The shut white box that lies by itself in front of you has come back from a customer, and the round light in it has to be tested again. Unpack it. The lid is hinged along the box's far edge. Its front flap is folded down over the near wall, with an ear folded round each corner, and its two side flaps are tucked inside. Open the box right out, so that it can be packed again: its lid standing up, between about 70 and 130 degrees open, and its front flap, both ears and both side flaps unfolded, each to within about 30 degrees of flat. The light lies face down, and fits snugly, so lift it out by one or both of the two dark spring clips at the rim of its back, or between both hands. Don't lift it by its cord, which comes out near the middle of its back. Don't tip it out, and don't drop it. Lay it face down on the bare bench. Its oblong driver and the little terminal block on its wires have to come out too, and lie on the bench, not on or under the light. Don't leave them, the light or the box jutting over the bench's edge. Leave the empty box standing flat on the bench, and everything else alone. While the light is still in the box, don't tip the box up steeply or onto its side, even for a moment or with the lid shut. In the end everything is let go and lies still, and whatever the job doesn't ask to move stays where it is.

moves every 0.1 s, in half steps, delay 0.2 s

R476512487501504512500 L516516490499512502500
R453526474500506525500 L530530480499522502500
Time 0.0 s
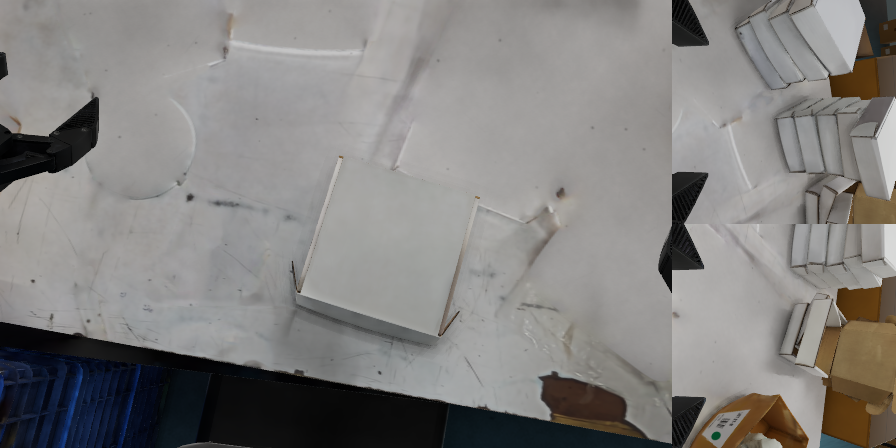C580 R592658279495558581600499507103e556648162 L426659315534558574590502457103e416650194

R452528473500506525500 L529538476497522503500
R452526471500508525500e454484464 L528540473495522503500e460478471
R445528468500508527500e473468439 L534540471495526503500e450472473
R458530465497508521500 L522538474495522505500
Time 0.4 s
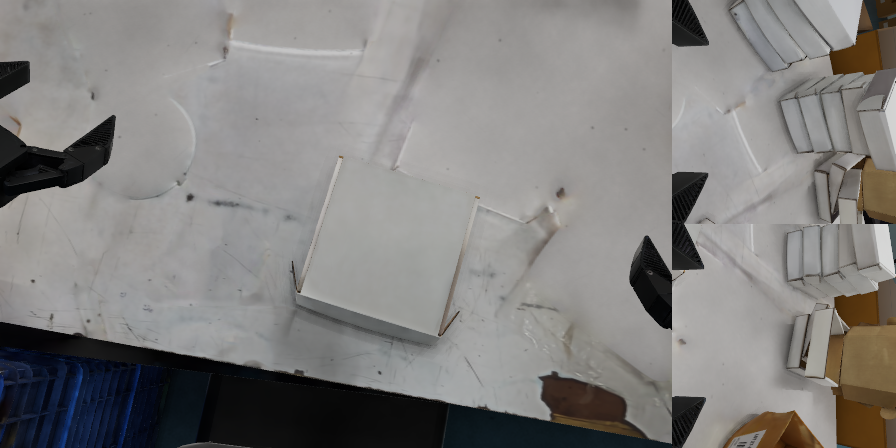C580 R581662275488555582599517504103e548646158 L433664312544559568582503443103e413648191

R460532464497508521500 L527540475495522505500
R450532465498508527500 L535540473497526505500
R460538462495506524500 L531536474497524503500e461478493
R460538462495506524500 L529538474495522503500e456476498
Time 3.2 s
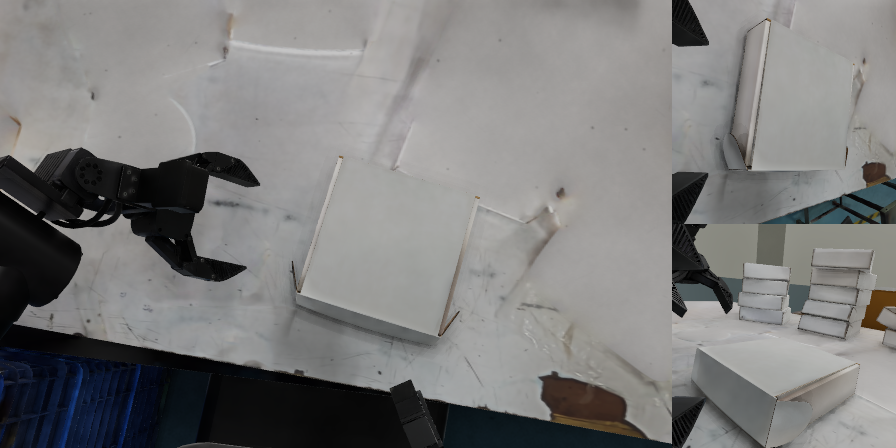C580 R516697239467522592519597483103e538616126 L473708282567573491485501401103e391640213

R477512489498500511500 L511512493498510500500
R484510492500502508500 L509510496500508502500
R486508493499502506500e532510505 L507508496
R488508495499502504500e545512506 L507506494500504500500
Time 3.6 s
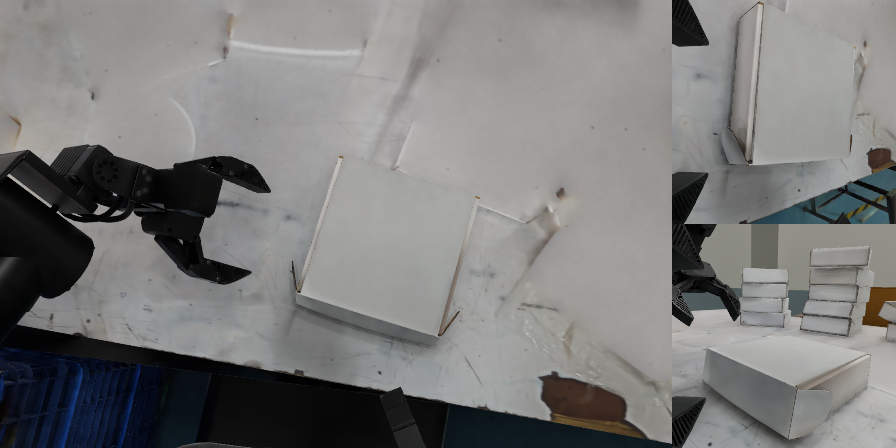C580 R511700236465521591512598482103e543617126 L476710280566574486478501402103e392641216

R484508492501498504500 L507508494498506500500
R484506494499500506500 L507506496
R490506494e522510507 L508506498500504500500
R493504496e531510507 L505504497
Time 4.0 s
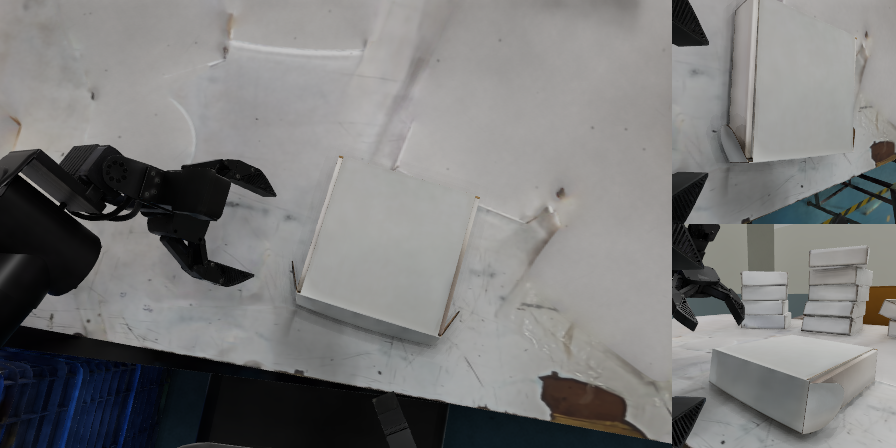C580 R509701235465520592508598482103e547619127 L477711279565574483475500403103e393642217

R493504496 L503502497
R496502499
hold
hold
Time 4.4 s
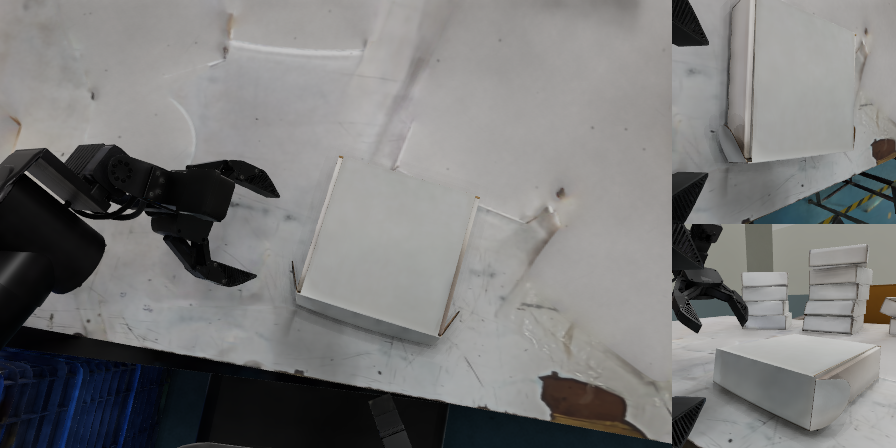C580 R508701235465519592507598482103e550620128 L477712279565574483474500403103e394642218

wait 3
R503508503500500502500 L513518478500510500500
R508514508 L525534457500518500500
R509516510 L529538450498518500500
R511516512e527520518 L522534445498512500500
R511518512500498502500e532522521 L516532438500510500500
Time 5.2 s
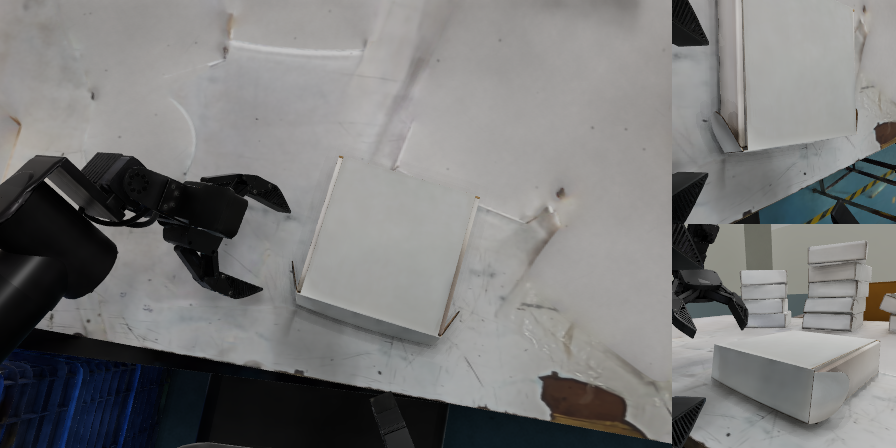C580 R509704236465519592507598482103e551622129 L481717272563574477465500406103e395643218

R504516509 L509526444500508500500
R501510512 L497534447
R497508513 L489540453
R497504511 L486536458
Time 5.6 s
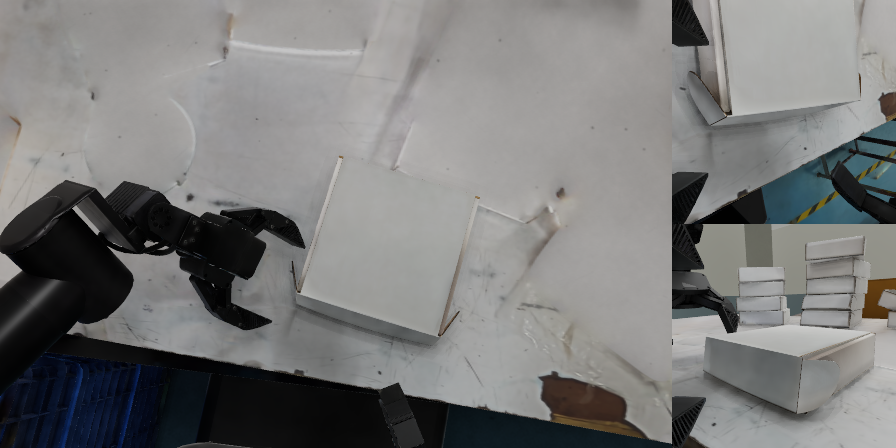C580 R511707238464519591506598482103e555625132 L483722263562574474460501408103e395643215

R497504513e513512511 L487526464
R497504513e515514513 L488522468
R495504512 L488520468
R497502513 L489512472
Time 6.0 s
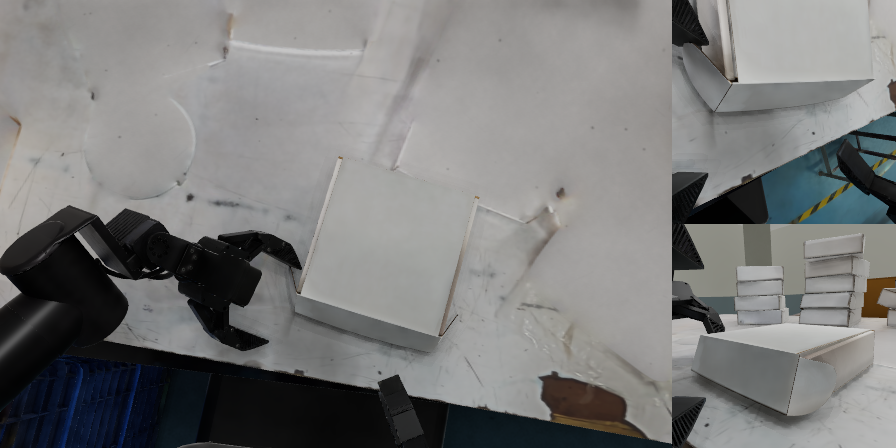C580 R511708240465519592506598482103e556627134 L481728256562574474460501408103e394643212

R499502515 L490506476
R499500513 L493502479
R497500511 L494500483
R498500509e511508510 L494500485
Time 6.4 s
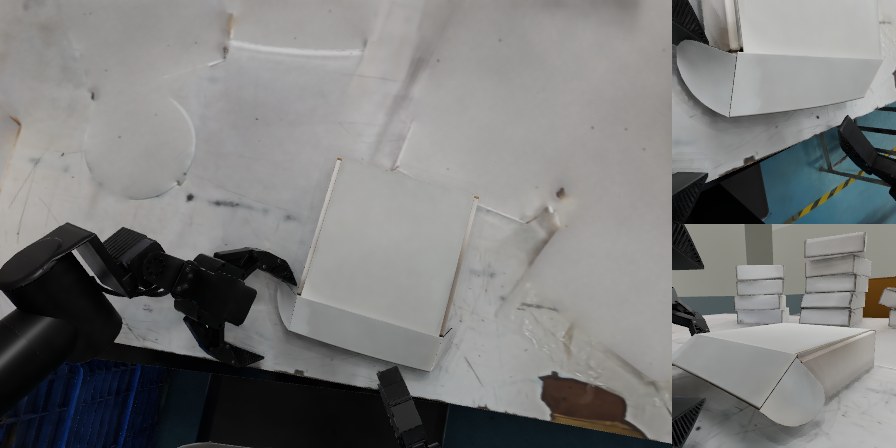C580 R511708242464519592506598482103e557629135 L480730251561574473460500408103e393642209

R498500509e513508509 L495500487
R498500509 L495500487
R498500509 L495500487
R499500506 L496502491
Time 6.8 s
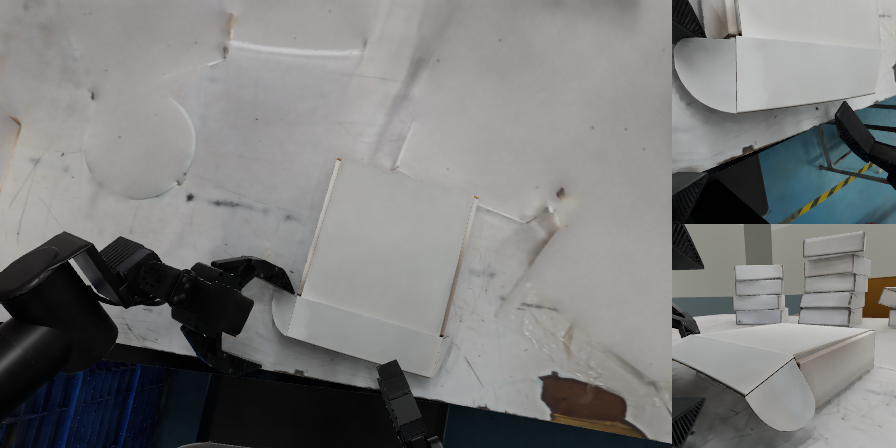C580 R510709244464519592506598482103e558630137 L479730249561574473460500408103e392641208

L497502497
hold
hold
hold
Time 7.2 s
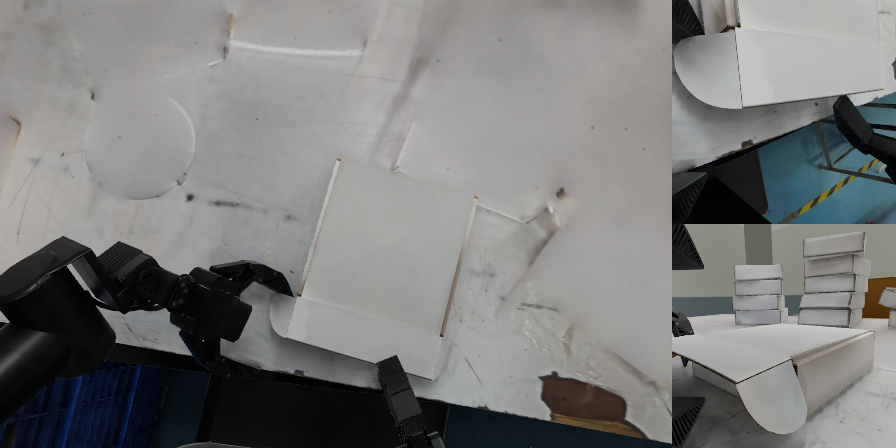C580 R511709245464519592506598482103e558631138 L479730248561574473460500408103e391640207

R501498529500498500500 L483492508500498500500
R506496558501496498500 L471484515500496500500
R511490580503496497500 L464478519500494500500
R511490553 L478486510
R502444526 L481470525500494500482
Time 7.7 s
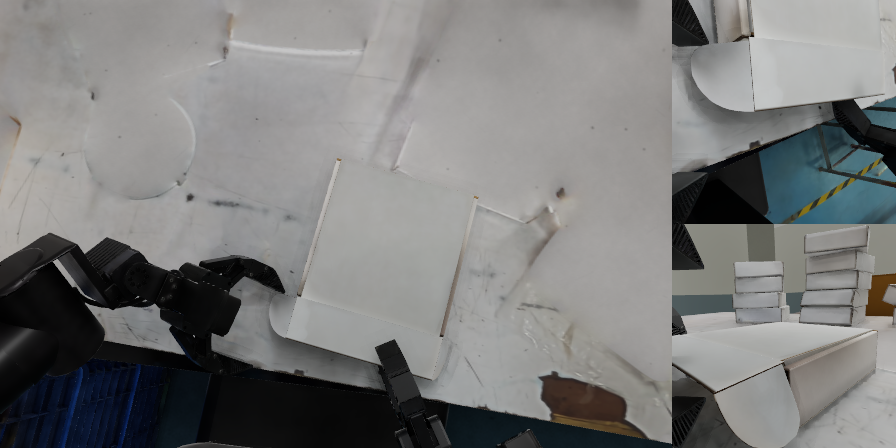C580 R511709253463520591507598481103e559632139 L475727250562574475463500407103e389638207

R494402510 L480446544500490498482
R496376519 L473434560500488498468
R503378528500500502500 L472436556499488496476
R509382545499500504500 L472436556499488496468
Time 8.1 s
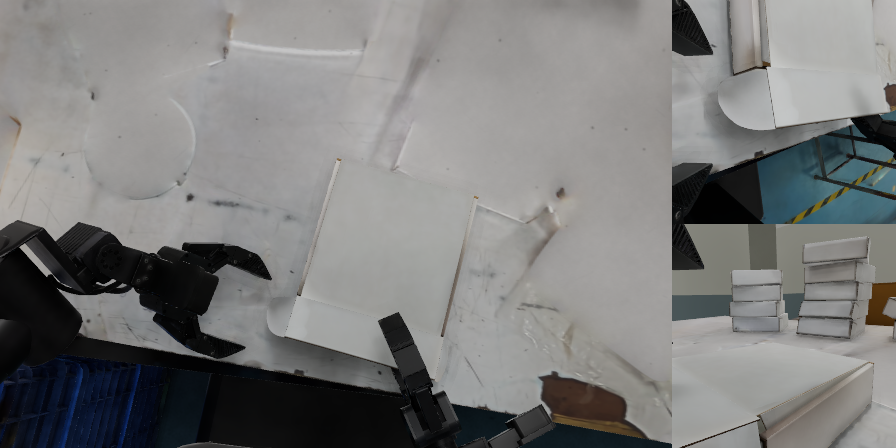C580 R510694258462520590508598481103e563630138 L471718258564573478468500405083e385635207

R509384555497500505500e506486490 L471438557500486498478
R510406559e496504501 L484462535502492500486
R515428560500502502500 L494488510500498500495
R513448554
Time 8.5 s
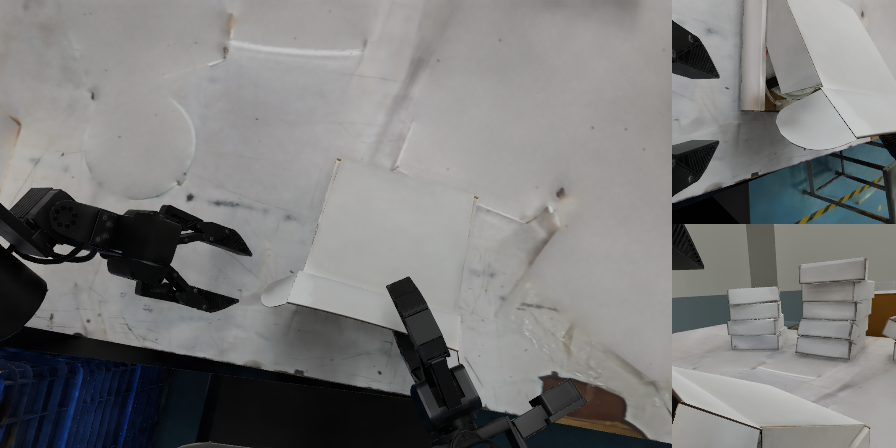C580 R512674267461522590506597478103e566627136 L466707268568572484476501403053e383633208

R513450561502502500500
R510458567498502500500
R510456567
R511460569502504501500
